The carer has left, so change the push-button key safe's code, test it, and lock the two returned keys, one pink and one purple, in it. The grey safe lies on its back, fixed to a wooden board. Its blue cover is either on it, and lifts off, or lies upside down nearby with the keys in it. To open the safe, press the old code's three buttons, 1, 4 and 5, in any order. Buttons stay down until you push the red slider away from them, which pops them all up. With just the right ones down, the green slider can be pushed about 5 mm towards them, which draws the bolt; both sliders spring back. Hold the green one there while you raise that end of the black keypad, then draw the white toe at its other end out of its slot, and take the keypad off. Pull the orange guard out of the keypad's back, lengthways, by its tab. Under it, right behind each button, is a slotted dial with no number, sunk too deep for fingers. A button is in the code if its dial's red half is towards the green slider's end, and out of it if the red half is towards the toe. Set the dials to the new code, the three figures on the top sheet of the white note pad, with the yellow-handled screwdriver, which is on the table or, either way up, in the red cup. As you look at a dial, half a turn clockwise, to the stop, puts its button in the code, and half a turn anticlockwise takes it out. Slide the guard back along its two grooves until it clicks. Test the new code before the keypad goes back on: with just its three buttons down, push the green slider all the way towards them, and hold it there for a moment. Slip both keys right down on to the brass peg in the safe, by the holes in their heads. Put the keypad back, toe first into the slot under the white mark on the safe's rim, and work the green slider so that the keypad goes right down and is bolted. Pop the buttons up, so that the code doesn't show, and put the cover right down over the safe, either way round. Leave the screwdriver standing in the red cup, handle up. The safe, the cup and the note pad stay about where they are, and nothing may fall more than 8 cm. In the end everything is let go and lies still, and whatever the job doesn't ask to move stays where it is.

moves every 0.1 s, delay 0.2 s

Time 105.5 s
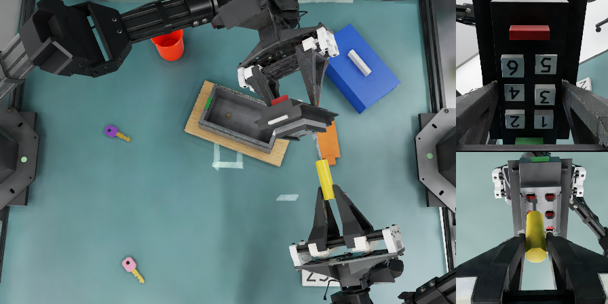C577 R535644273478498598422560484015 L525640298517497402422560484048

R502499497
R502499497
hold
hold
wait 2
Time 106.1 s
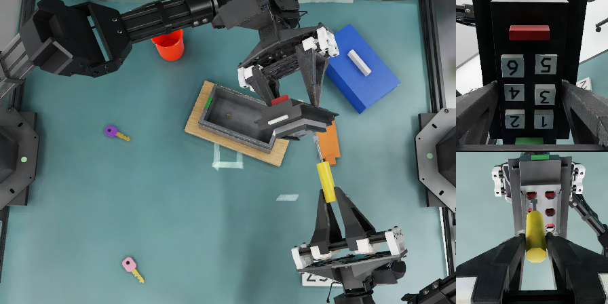C577 R536644272477498597422560483015 L525640298517497402422560484048

R499500503500501500490
R498500506500502500490
R498500506
R498500508500503500490
R497500510500504500490
R497501508500503500490
R498501506
R499501503
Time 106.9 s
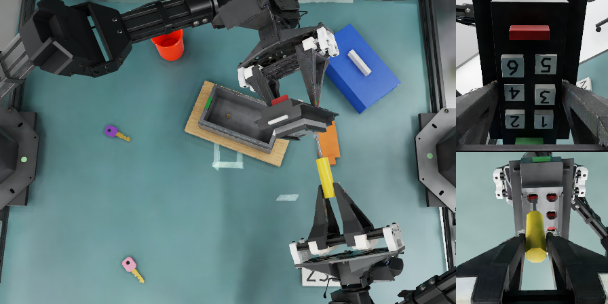C577 R535644275480498598421560485015 L525640298517497402422560484048

R499501502
R499501502
R499500502
hold
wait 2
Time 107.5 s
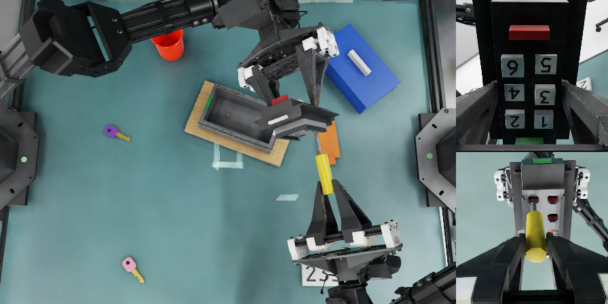C577 R535644275481497598421560486015 L525640298517497402422560484048

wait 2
R499500502500501500490
R499501504
R499500505500502500490
R498500506500503500490
R499500505 L500500497
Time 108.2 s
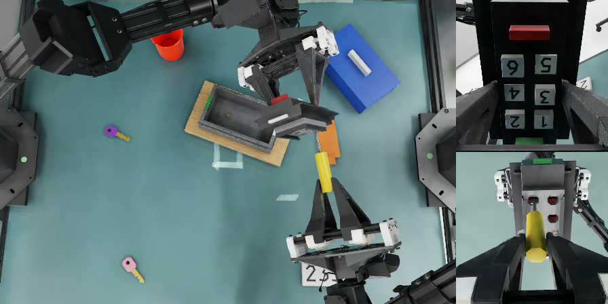C577 R535644276482498598421560487015 L525640298518497402422560484048

R500500503 L500500496
L500500496
L500499496
L500500497
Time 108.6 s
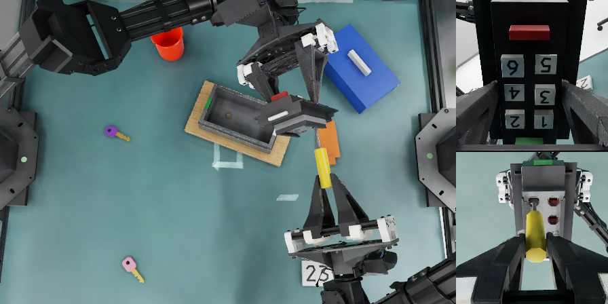C577 R534644277483498599421560488015 L525640299518497402422560484048

L500500497
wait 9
R499500500
R499501499499499500490
hold
hold
hold
hold
R498501500
R498501500
hold
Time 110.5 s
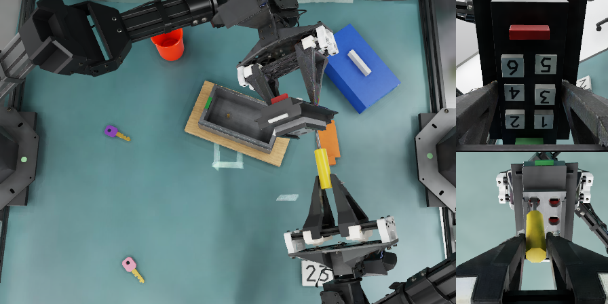C577 R534644277483498599421560488015 L525641298518497402422560484048

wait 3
R500500498500498500490
R501500496
R501500494500497500490
R501500492500496500490
R501500494500497500490
R501500495 L500500504
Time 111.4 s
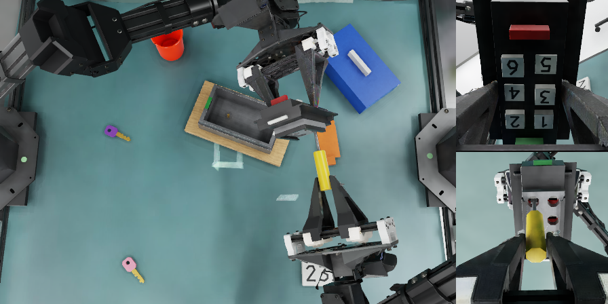C577 R534644276482498598421560487015 L525641297517497402422560485048

R500500497 L500500505
R500500497 L500500505
R501500498 L500500505
R500500497 L500500504
R501500497 L500500504
R501500498 L500500503
R501500498 L500500503
L500500503
L500500503
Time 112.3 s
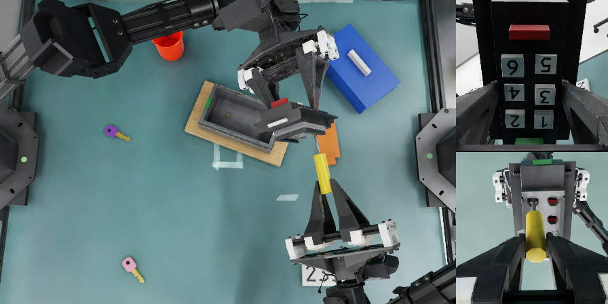C577 R534644275481498598421560485015 L525641297516497401421560485048

L500500503
L500500503
L500500503
R500499500 L500500503
R499499500
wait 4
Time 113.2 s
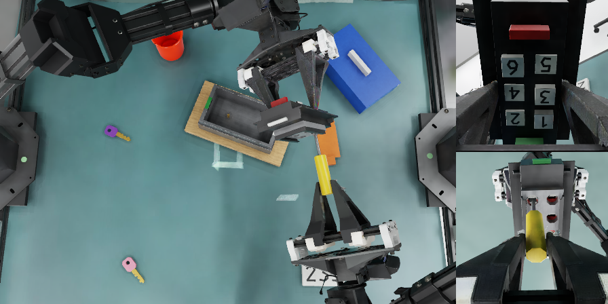C577 R534644275480498598421560485015 L525641297517497401421560485048

hold
hold
R499499500501500500490
R499498500
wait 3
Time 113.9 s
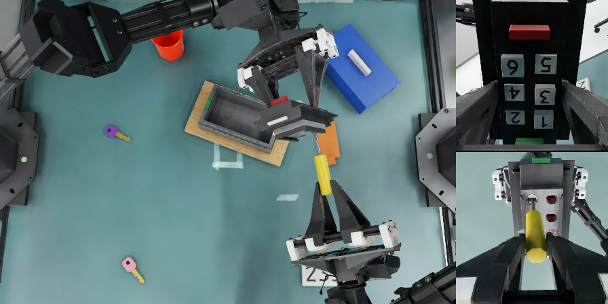C577 R534644275480498598422560485015 L525641297517497401422560485048

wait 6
R499500502
R499500505500501500490
R499501507500502500490
R499500508
R500501506 L500499497
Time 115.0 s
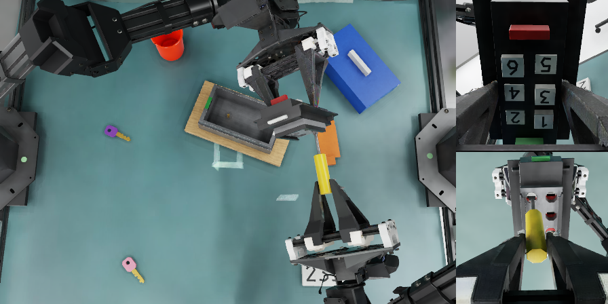C577 R534644276480497598421560486015 L525641298517497402422560484048

R500501504 L500500497
R501501503 L500500497
R501501502 L500500497
R501501502 L500499497
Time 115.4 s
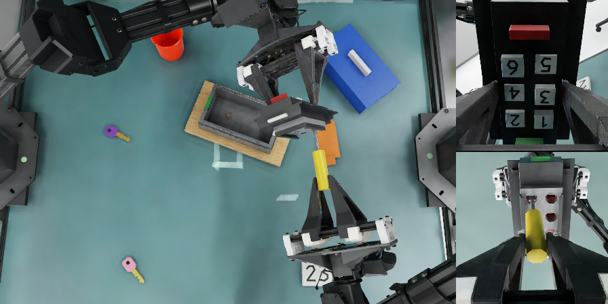C577 R533644277481498598421560486015 L525641298518497402422560484048

R501501502 L500499497
R501501502 L500500498
R502500502
hold
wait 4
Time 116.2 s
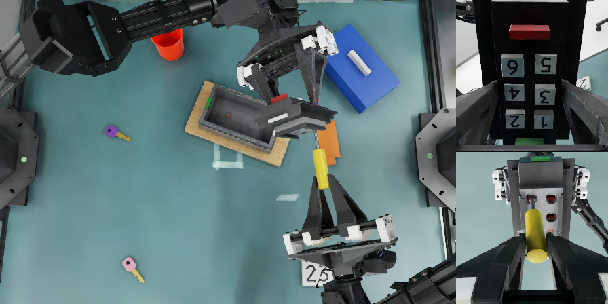C577 R534644277481498598421560486015 L525641298518497402422560484048

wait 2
R500500498
R501500495
R501500493500499500490
R501500491500498500490
R501500491
R501500493
R500500495
R500500496
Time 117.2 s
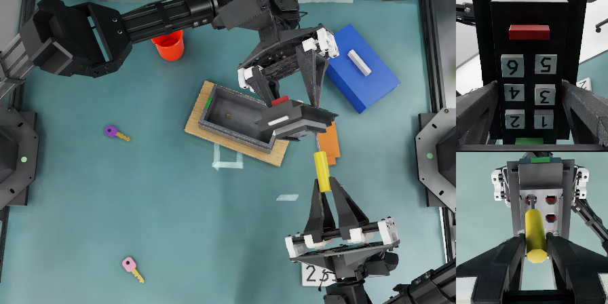C577 R534644276480498598421560485015 L525641297517497402422560484048

R500500496
R500500496
R500500496
R500500497
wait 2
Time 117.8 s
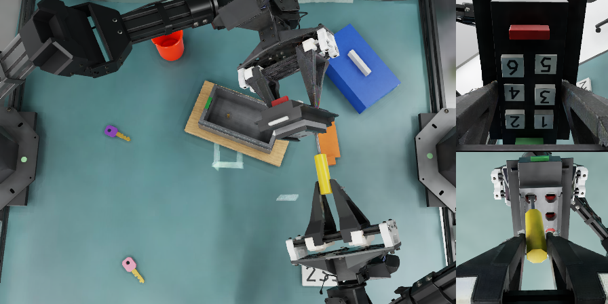C577 R534644275479498598421559484015 L525641297517497402422560484048

hold
R499501500
R498500500501499500490
hold
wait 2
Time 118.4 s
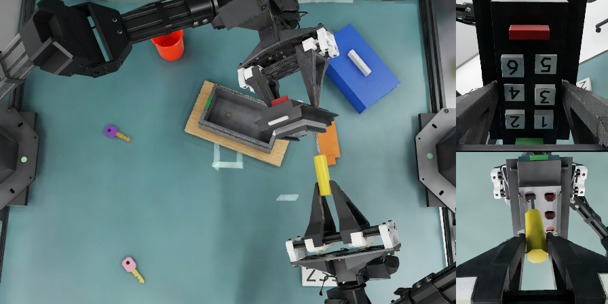C577 R534644275479498598421559484015 L525641297517497402422560484048

hold
R499500503
R499500506500502500490
R499500508
R498500510500503500490
R499500509
R499500506
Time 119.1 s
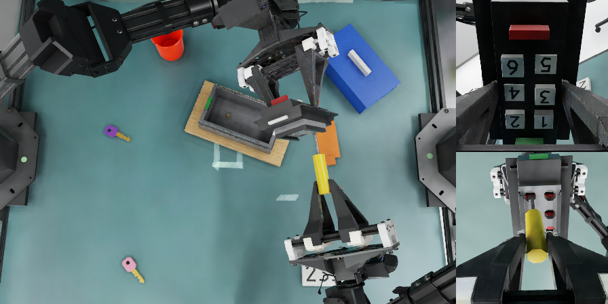C577 R533644275479497598421559485015 L525641298517497402422560484048

R500500505 L500500497
R500500504 L500499498
R500500504 L500500498
R500500504 L500500498
R500500504
R500500504 L500500498
R500500503 L500500498
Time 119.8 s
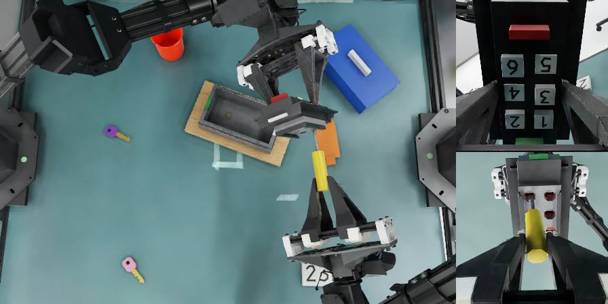C577 R533644276481497598421559486015 L525641299518497402422560484048

L500500497
L500500496
L500500497
L500500497
L500500497
R501499498 L500500497
R501499496500499500490 L500500497
R501499493 L500500497
R502500492500497500490 L500500497
R502499492 L500500498
R502500493
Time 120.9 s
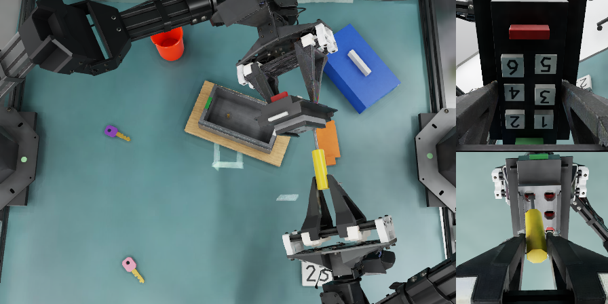C577 R533644277480497598421559486015 L525641299518497402422560484048

R501499495
R501499496
R501499496
R501499496
R501499496
R501499497
R500499498
